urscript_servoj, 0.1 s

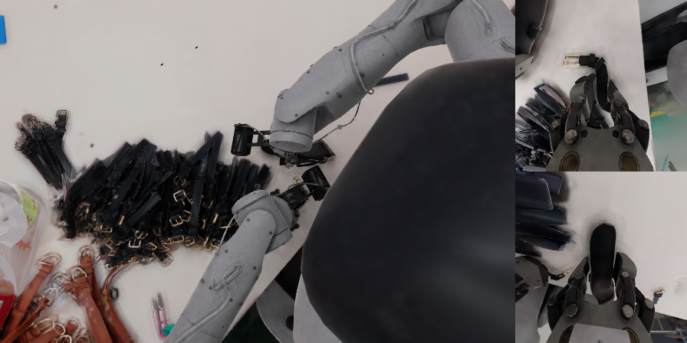R joints -19 -44 -10 -115 -16 46 68, 270 -145 17, -1 0 -100, 49 -87 0, 45. L joints 46 -67 -7 -109 53 -31 -68, 176 -39 14, -13 -32 -94, -92 38 0, 19. Camera 206 51 931, 9 -12 -99, -79 -61 0
servoj([-0.3301, -0.7757, -0.1725, -2.0011, -0.2723, 0.7972, 1.1805]) # right
rq_move(161) # right
servoj([0.8007, -1.1678, -0.1224, -1.9013, 0.9334, -0.5394, -1.1951]) # left
rq_move(214) # left

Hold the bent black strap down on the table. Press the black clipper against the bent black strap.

rq_move(255) # right
servoj([0.7996, -1.1678, -0.1224, -1.9013, 0.9330, -0.5394, -1.1951]) # left
rq_move(255) # left
